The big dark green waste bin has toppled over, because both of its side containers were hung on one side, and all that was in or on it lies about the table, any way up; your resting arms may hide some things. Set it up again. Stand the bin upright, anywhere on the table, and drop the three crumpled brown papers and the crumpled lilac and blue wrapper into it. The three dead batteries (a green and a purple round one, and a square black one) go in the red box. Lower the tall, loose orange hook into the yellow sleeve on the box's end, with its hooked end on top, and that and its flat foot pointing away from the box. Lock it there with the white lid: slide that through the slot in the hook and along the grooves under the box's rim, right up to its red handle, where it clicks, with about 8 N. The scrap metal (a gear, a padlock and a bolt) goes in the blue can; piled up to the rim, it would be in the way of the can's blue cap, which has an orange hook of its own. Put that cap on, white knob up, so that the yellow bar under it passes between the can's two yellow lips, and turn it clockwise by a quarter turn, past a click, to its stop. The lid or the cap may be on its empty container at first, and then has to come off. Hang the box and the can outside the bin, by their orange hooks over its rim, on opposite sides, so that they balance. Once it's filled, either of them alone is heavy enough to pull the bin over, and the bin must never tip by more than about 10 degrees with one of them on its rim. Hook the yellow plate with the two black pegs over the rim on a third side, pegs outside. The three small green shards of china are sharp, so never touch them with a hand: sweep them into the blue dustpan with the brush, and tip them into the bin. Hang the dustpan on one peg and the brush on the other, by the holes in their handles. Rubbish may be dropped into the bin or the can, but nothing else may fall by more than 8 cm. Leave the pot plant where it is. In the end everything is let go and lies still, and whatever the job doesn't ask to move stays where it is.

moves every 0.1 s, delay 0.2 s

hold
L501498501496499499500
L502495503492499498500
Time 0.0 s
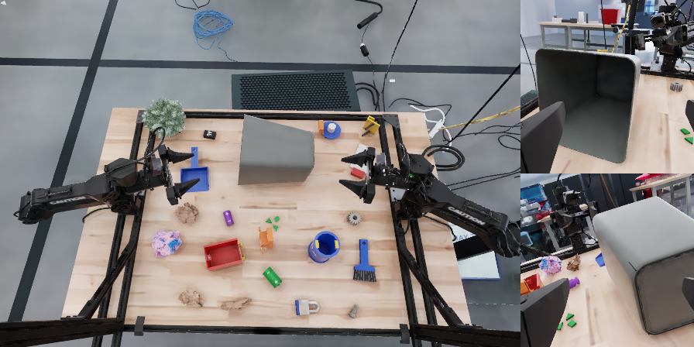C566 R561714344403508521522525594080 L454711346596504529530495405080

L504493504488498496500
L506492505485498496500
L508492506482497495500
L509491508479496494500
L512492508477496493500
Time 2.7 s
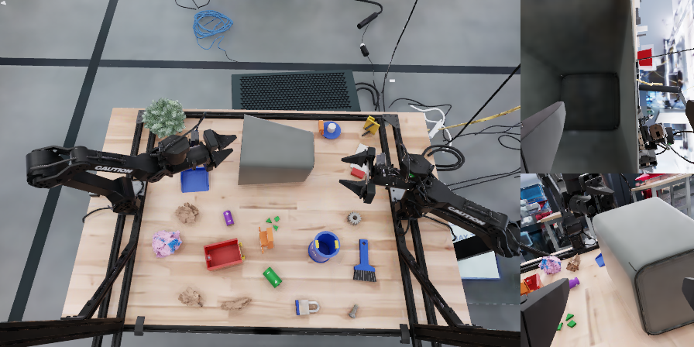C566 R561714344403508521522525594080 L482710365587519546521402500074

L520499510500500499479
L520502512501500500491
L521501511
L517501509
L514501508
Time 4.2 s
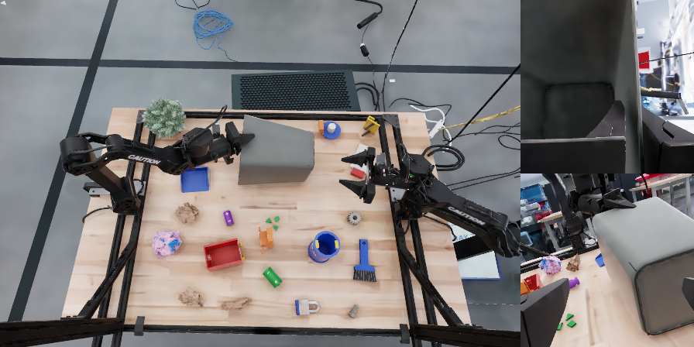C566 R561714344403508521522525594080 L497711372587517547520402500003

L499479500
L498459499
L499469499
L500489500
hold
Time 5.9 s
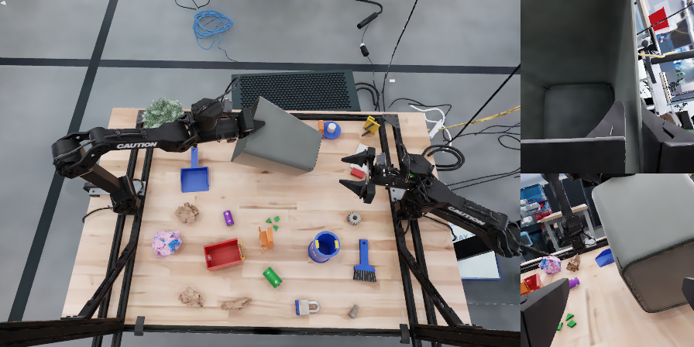C566 R561714344403508521522525594080 L505694373590529531539413470003

L504478496516518512498
L501478496515518510498
L498478496514517508498
L496479494512516506498
L496482493510515504498
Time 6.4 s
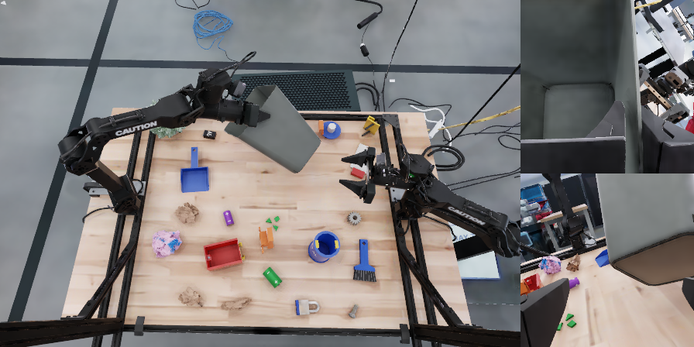C566 R561714344403508521522525594080 L507683372590541512539433437003

L495484494508512503498
L496488496506509502498
L497493497504506501498
L499498499
hold
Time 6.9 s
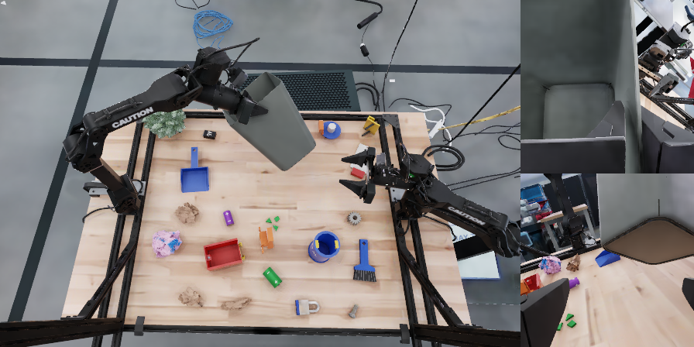C566 R561714344403508521522525594080 L505675370589545498527444421003

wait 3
L500500500
L501504500503501502498
L502508500506503505498
L503512500510505507498
L502515499512508508498
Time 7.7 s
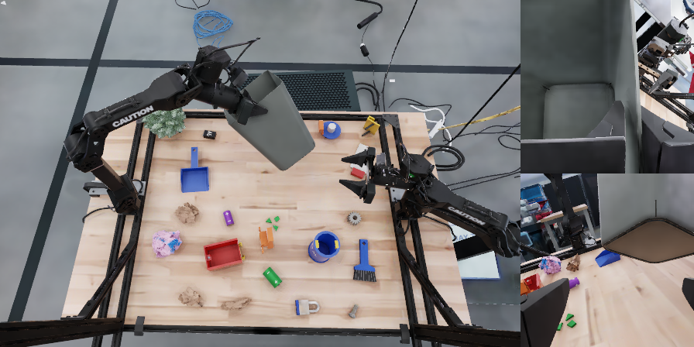C566 R561714344403508521522525594080 L505675370589546497526446420003

L502518498514510510498
L502519498516511511498
L501521497517513512498
L500522497517515512498
L498522496517516512498
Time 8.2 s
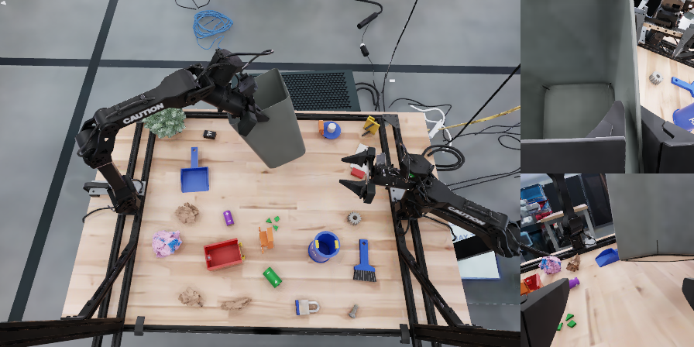C566 R561714344403508521522525594080 L506684369579561495517471406003

L497522495516517512498
L497520494515518512498
L496518494514518512498
L495516495513517511498
L495514496510515509498
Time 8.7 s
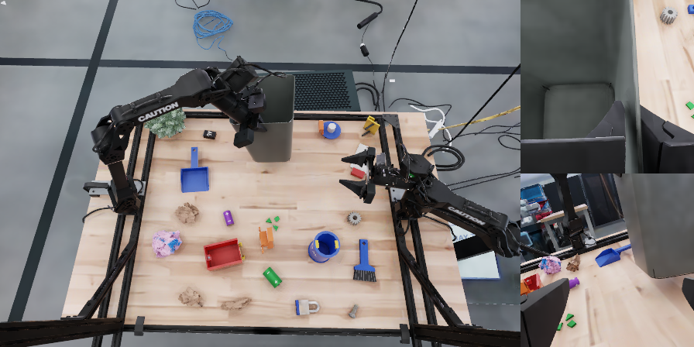C566 R561714344403508521522525594080 L505694367563577492489499401003

L496511496508513507498
L496509497506510505498
L498505499503506503498
L499502499
hold
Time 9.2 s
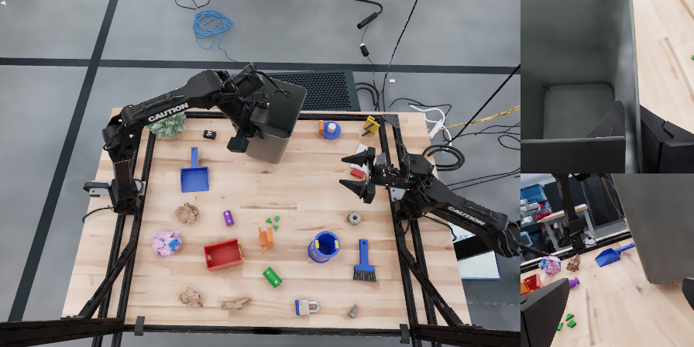C566 R561714344403508521522525594080 L502700365551585490466510407003

hold
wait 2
L500506500
L500510501
L500510501
L500508500
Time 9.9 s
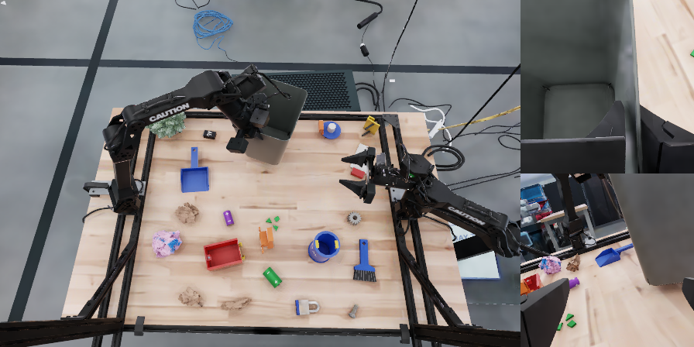C566 R561714344403508521522525594080 L502701364550586490464510407003

L500507500
L500507501
L500506500
L500505500
L500505500
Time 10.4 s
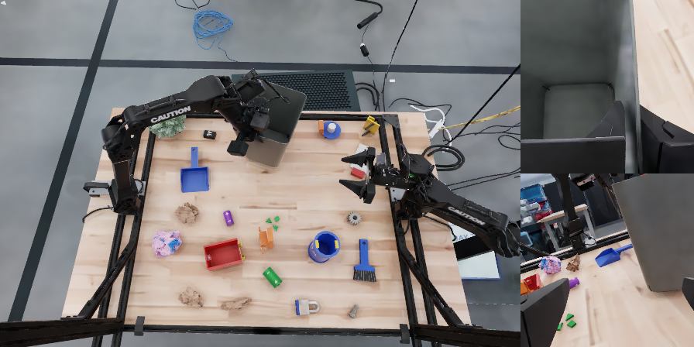C566 R561714344403508521522525594080 L502705365550586490464510407003

L500504500
L500505501
L500504500
L500502500
hold
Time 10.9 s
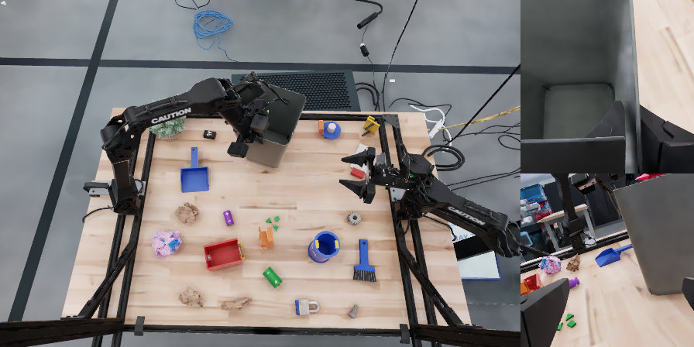C566 R561714344403508521522525594080 L502707365550586490464510407003

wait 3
L500500500500500500521
L500500500500500500521
L500500500500500500517
hold
hold
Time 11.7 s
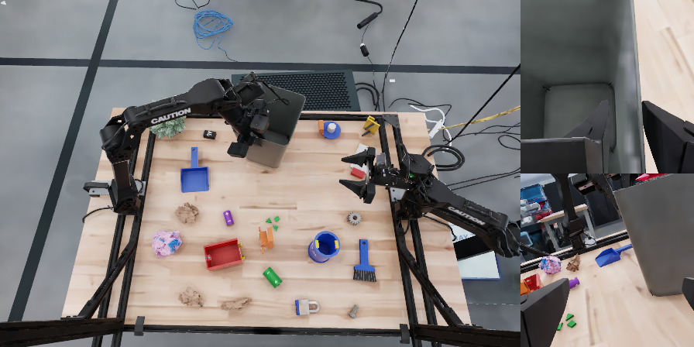C566 R561714344403508521522525594080 L502707365550586490464510407021

hold
hold
L496484500500500500538
L492468501500500500538
L492458500501500498540
L494457500501501497526
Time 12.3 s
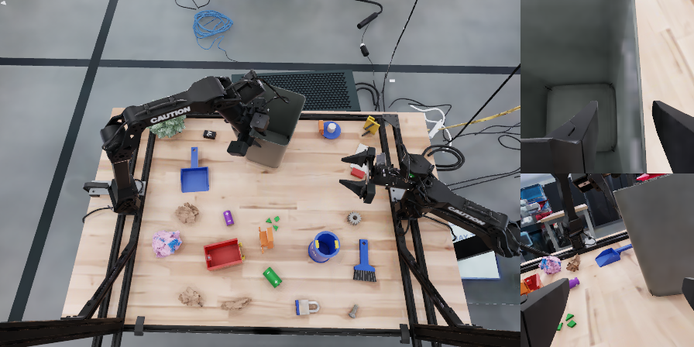C566 R561714344403508521522525594080 L501704365550586490465510407044

L497459500502500495515
L497458499503500493505
L499475500502500495500
L500491499
hold
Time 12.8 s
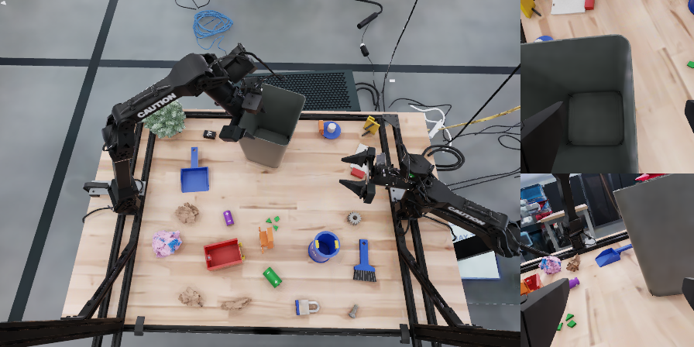C566 R561714344403508521522525594080 L500683365557582492465516408079

hold
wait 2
L499502498
L497506492500501502500
L494512483499503505500
L490517473500504507500
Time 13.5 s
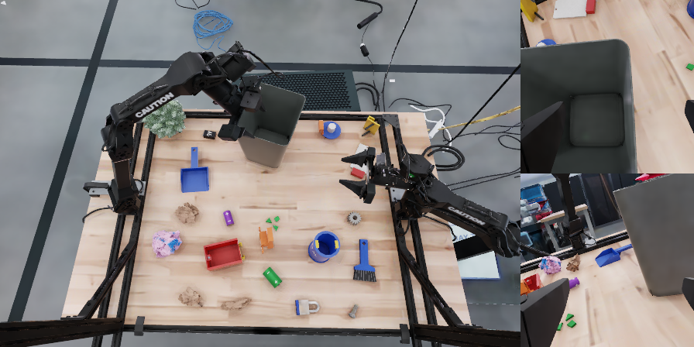C566 R561714344403508521522525594080 L499683365557582492465515408079

L485524467500505509500
L480528462501506510500
L474532459501507511500
L467536458502508513500
L461539459503509513500
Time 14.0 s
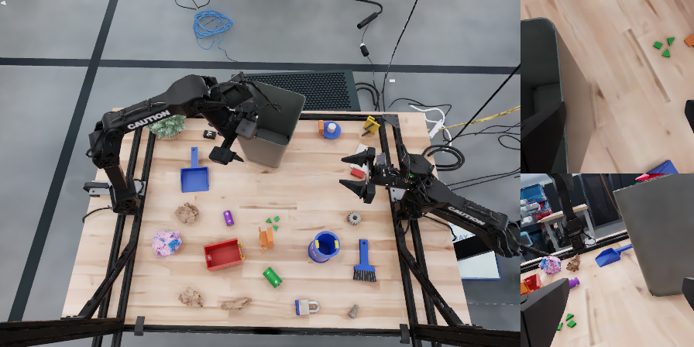C566 R561714344403508521522525594080 L492694349544589488455510411079

L456541461504509513500
L453542465505509513500
L450542469505509513500
L449540475506509512500
L450538481506509511500
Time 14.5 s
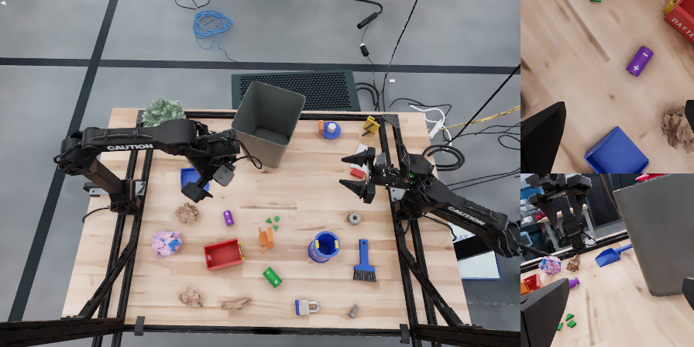C566 R561714344403508521522525594080 L470713330521597489440504420079

L454534486506509509500
L458530491505508508500
L466524494505506506500
L475517497504505504500
L485510499502503502500
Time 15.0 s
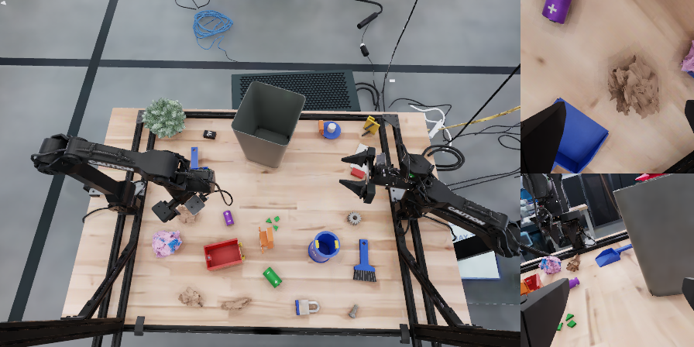C566 R561714344403508521522525594080 L446729323503600497428501431079

L494504500
hold
hold
hold
hold
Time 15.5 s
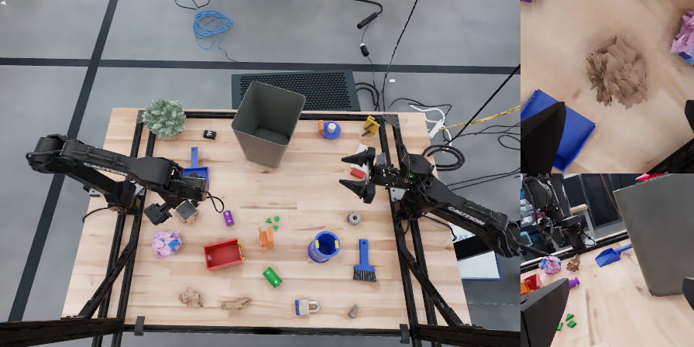C566 R561714344403508521522525594080 L440733323501600501426501433079

L500504501500495500500
L500508501500489500500
L500510501499487500500
L500510501499487501500
L500510501499487500500
L499510501499487500500
L500518501500492500500
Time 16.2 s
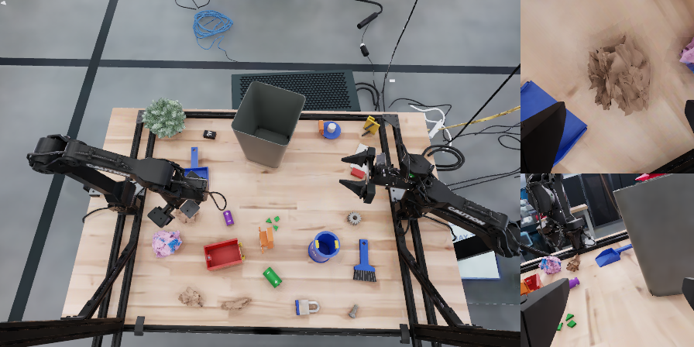C566 R561714344403508521522525594080 L440737323501600500438501421079

L501526500
L501527500
L500525500
L500520500
L501516500
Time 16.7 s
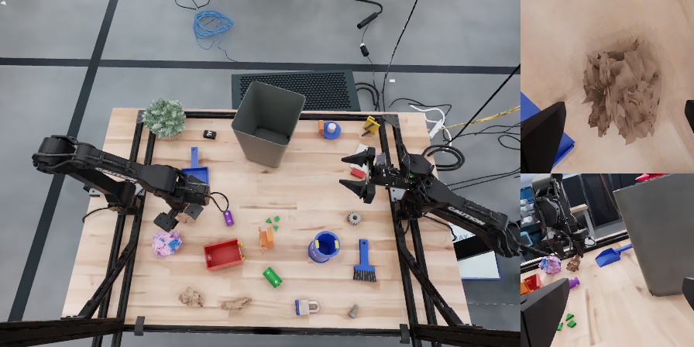C566 R561714345403508521522525594080 L440747323501600500446501416079

L501511500
L500508500
L500505500
L500504500
L500502500500500500460
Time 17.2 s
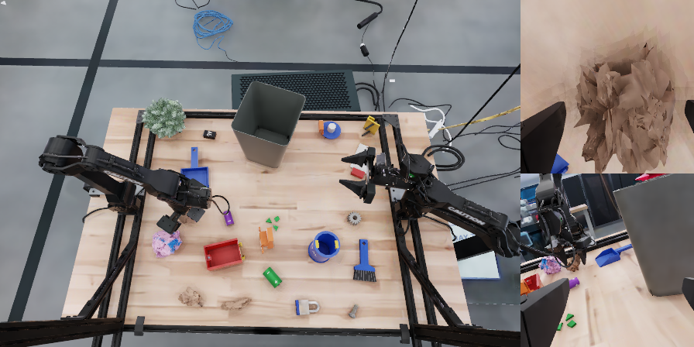C566 R561714345403508521522525594080 L440753323501600500446501416079

L499501500500500500460
L500500500500500500460
L500500500500500500460
L500500500500500500460
L500500500500500500460
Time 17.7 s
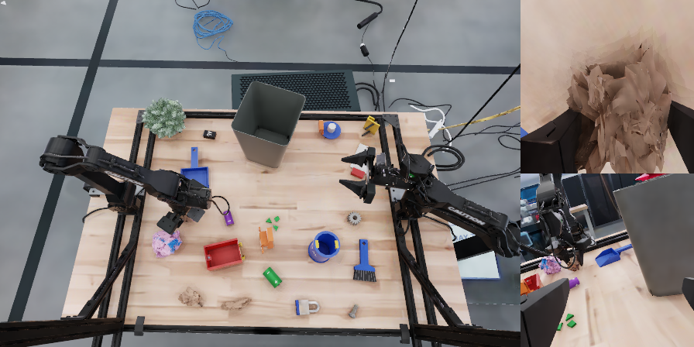C566 R561714345403508521522525594080 L440754323501600500446501416051

L499478500
L498455500
L498443500499500497490
L497443500499500494490
L500444500499500489490
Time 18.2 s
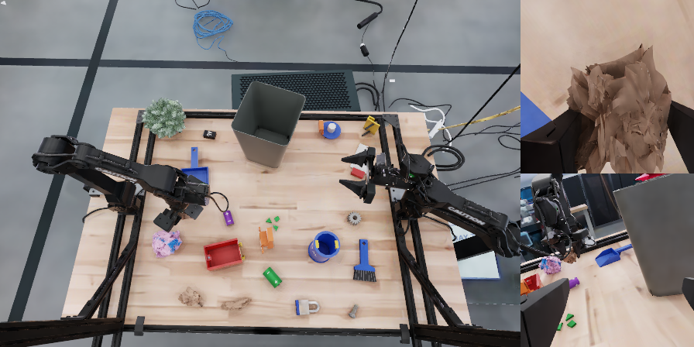C566 R561714345403508521522525594080 L440743323501600500446501416051

L499444500499500487490
L499443500499500487490
L499443500498500487490
L499443501498500487490
L499444501499500487490
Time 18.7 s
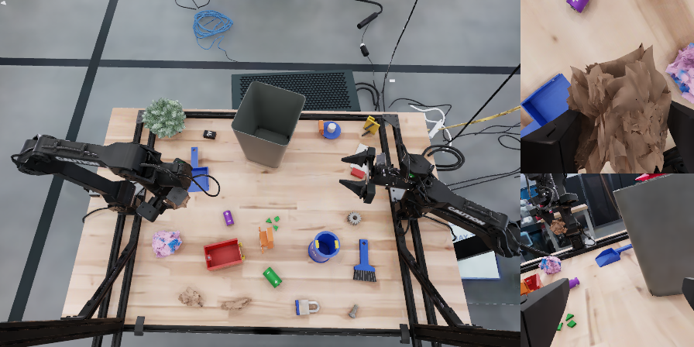C566 R561714345403508521522525594080 L441715323521598498447509416051

L499443500499500486490
L499443500499500486490
L499466500499500492490
L499489500
hold
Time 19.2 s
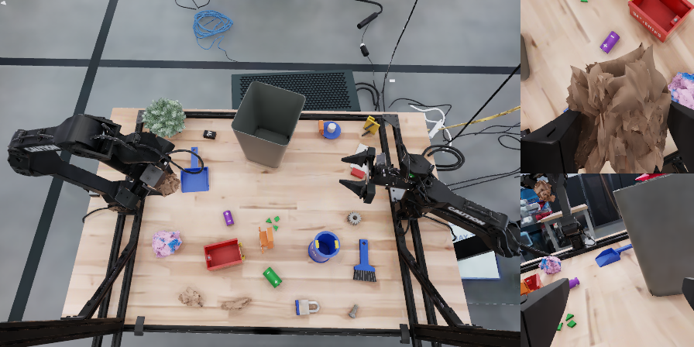C566 R561714345403508521522525594080 L441688323542591495450519416051

hold
hold
L505499502500497500490
L520495505498493499490
L541488514497486496490
L560485524495479494490
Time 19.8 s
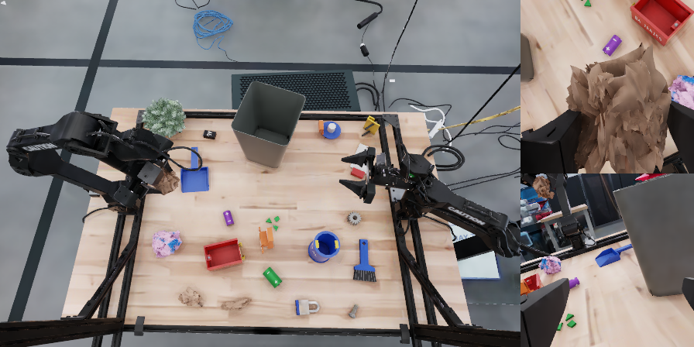C566 R561714345403508521522525594080 L443686324543590495452518414051

L573485537494474492490
L580489552493471491490
L582494566493470490490
L577500578494470489490
L567505585495471489490
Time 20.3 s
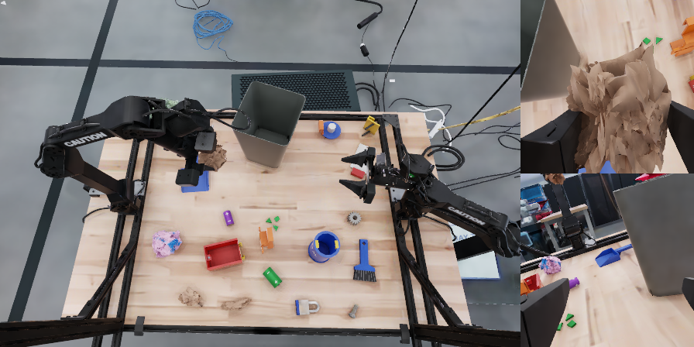C566 R561714345403508521522525594080 L476681341552585507493513401050

L554509586495473490490
L540512578496477491490
L527511562497483493490
L514507538499490495490
L505502516500496498490
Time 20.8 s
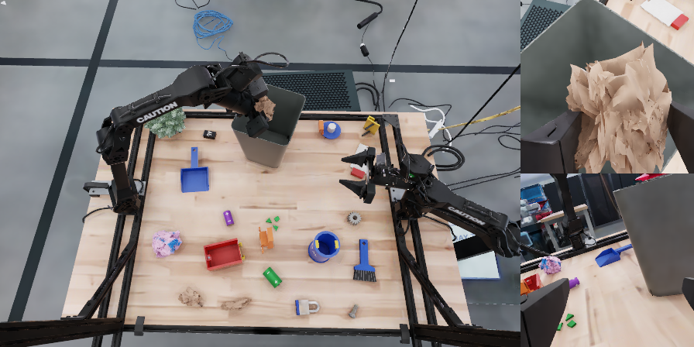C566 R561714345403508521522525594080 L505687380557578526539502408050

L502500503
hold
hold
hold
hold
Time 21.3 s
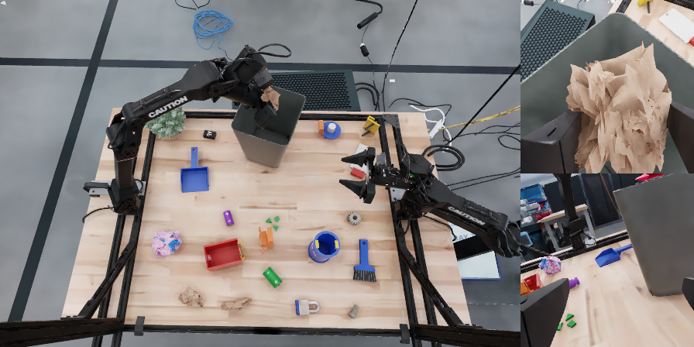C566 R561714345403508521522525594080 L508689386558576529545501411050

hold
L500500500500500500531
L500499500500500499531
L500500500500500500527
L500500499500500500508
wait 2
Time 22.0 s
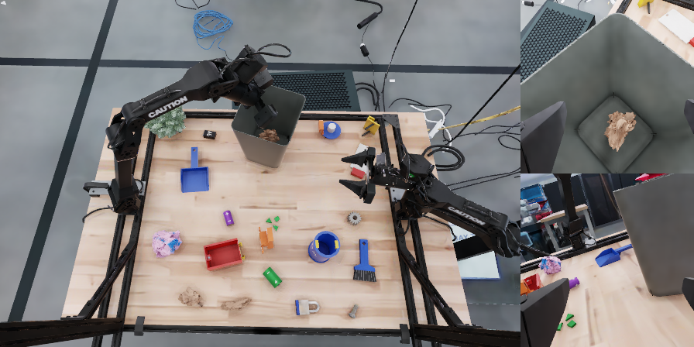C566 R561714345403508521522525594080 L508689386558576529545501411079

hold
L499487500
L499474499
L499480500
L499494500
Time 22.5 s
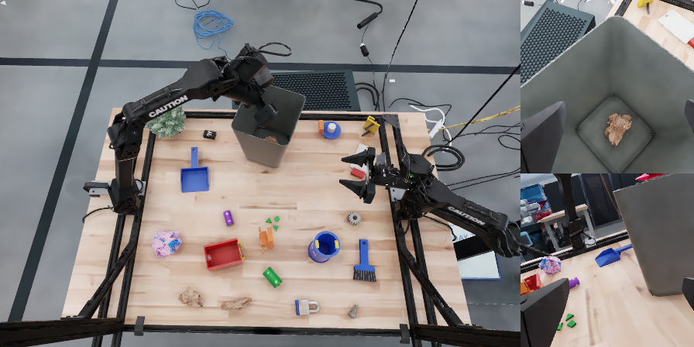C566 R561714345403508521522525594080 L508686386558576529545501410079

L501502500
hold
hold
L501502495499501500500
L502505483497503501500
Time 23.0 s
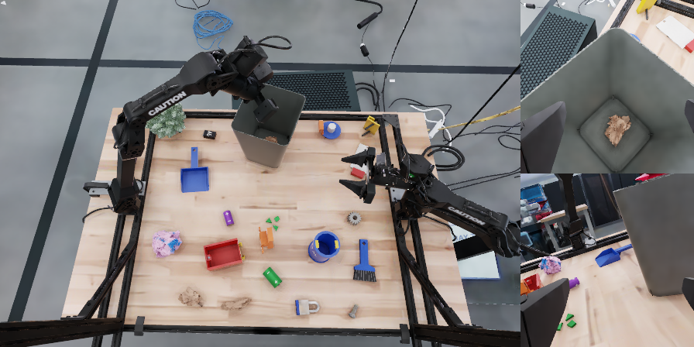C566 R561714345403508521522525594080 L508682386558576530545501411079

L503511466495504503500
L502515447493506504500
L497520432491507506500
L491524421491509508500
L482527413490510510500
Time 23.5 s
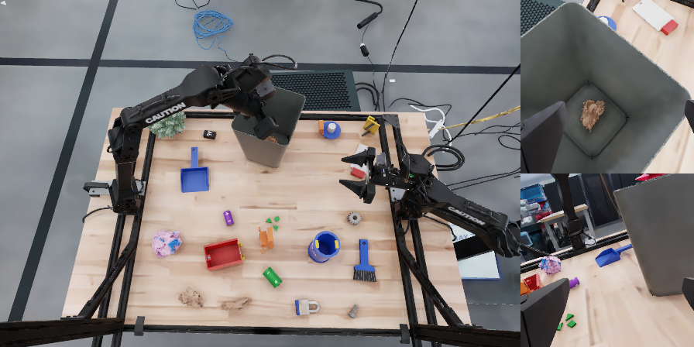C566 R561714345403508521522525594080 L508687370556580520539496408079

L471531409491511511500
L459533409491511513500
L448535413493511514500
L438536421495511515500
L430537432497511515500
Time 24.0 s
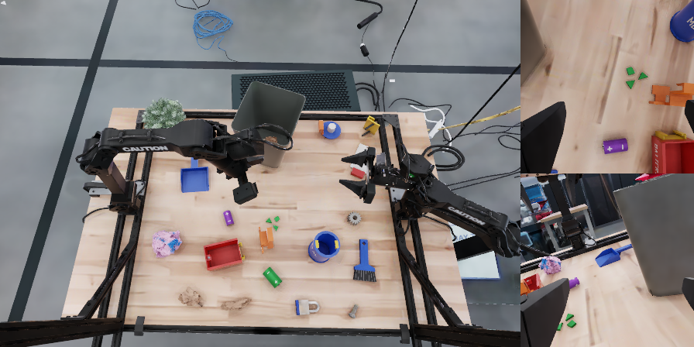C566 R561714345403508521522525594080 L493700326541591498523488403079

L425537444499510515500
L424536458501509514500
L425534470502509513500
L429532482503509512500
L437528491504508510500
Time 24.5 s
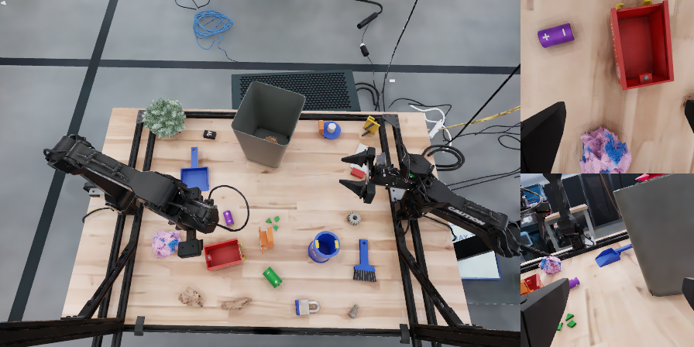C566 R561714345403508521522525594080 L456717298516598492508491401079

L447524498504507508500
L458520502504505506500
L470515504504504504500
L483509503502502502500
L493504501
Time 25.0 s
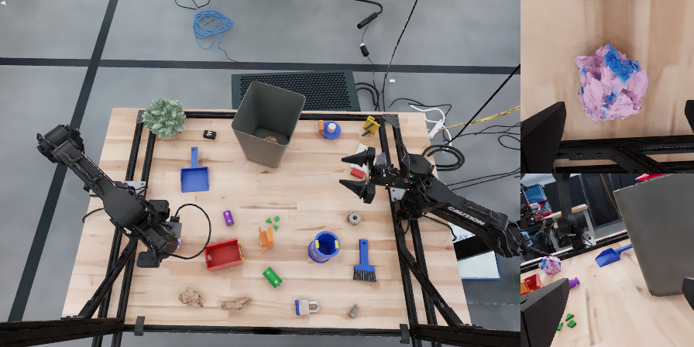C566 R561714345403508521522525594080 L428729296502600498496498400079

hold
hold
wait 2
L500512500
L501523500
L501532500
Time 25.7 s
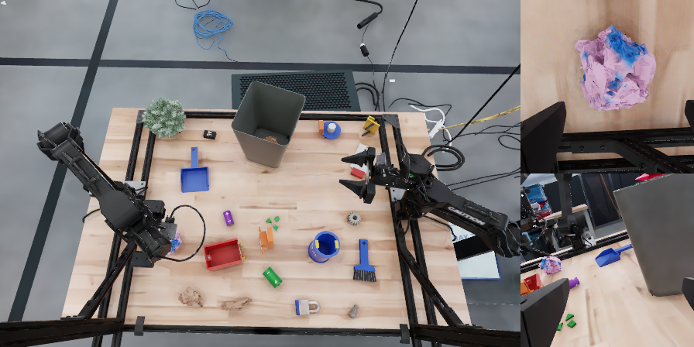C566 R561714345403508521522525594080 L425731297501600500495500400079

L501534499
L500531500
L501526499
L500520499
L501515499
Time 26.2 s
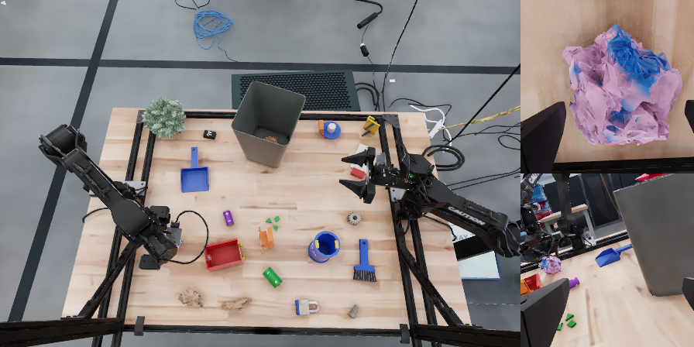C566 R561714345403508521522525594080 L426746297501600500496500400079

L501511500
L500508500
L499506500
L500505500
L500502500501500501460
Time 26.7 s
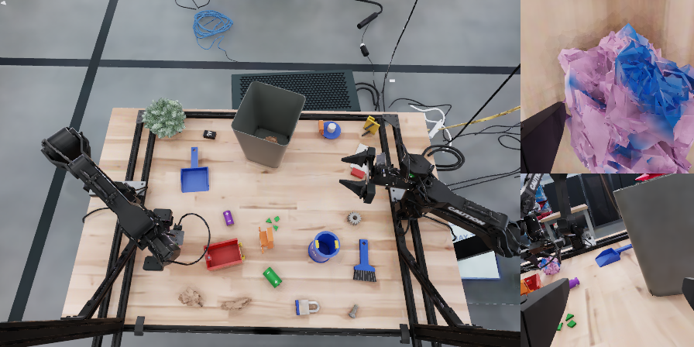C566 R561714345403508521522525594080 L426752297501600499496500400079

L500500500501500501460
L500500500500500500460
L500500500500500500460
L501500500500500500460
L500500500500500500460
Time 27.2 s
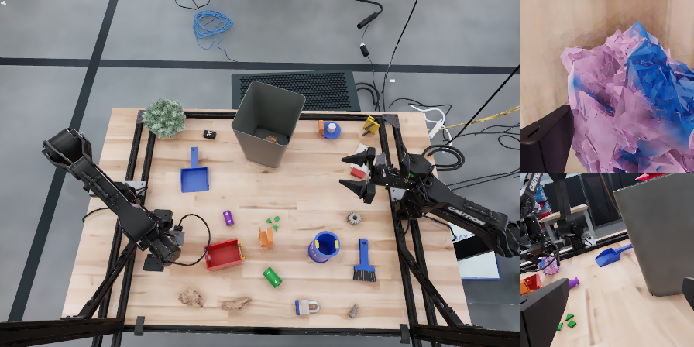C566 R561714345403508521522525594080 L425753297500600500496500400065

L499478501
L498457501
L499445501498500498490
L499446501496500495490
L500446500493500492490
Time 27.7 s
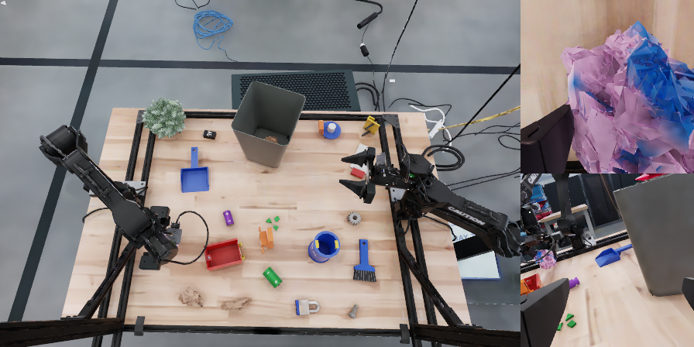C566 R561714345403508521522525594080 L425742297500600500495500400065

L500445501491500491490
L499446501491500490490
L500445500490500490490
L500445500490500490490
L500445501491499490490
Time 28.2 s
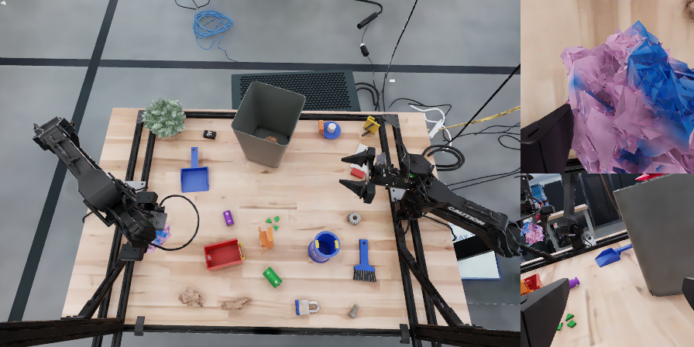C566 R561714345403508521522525594080 L426715296514598486494487401065

L500445500491499490490
L500446500491500490490
L500468501494500494490
L499489501
hold
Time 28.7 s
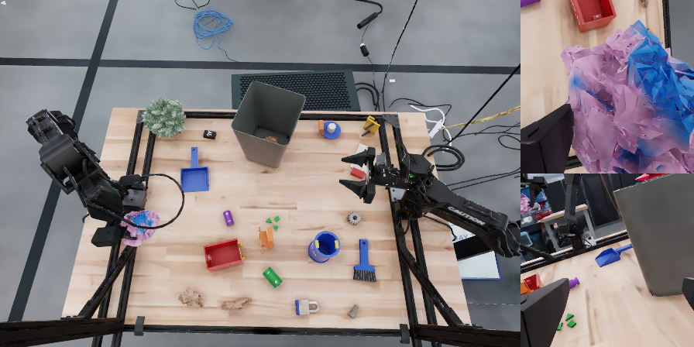C566 R561714345403508521522525594080 L426689296530591471491472404065

hold
hold
hold
L504499499
L516499499501498497490
L531497499502495494490
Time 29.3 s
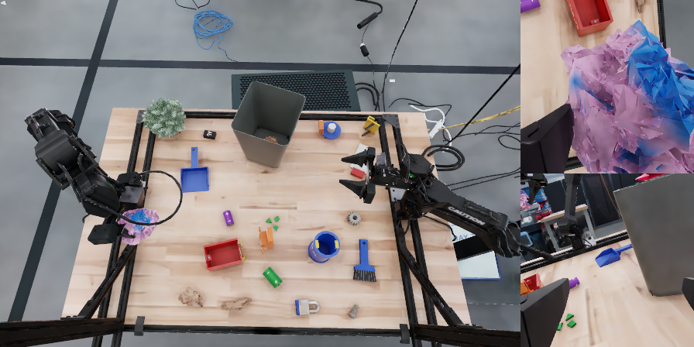C566 R561714345403508521522525594080 L426688296531590470491472404065

L547495501502492491490
L561494507504490488490
L573494516506489486490
L581495530508487485490
L585495546510485485490
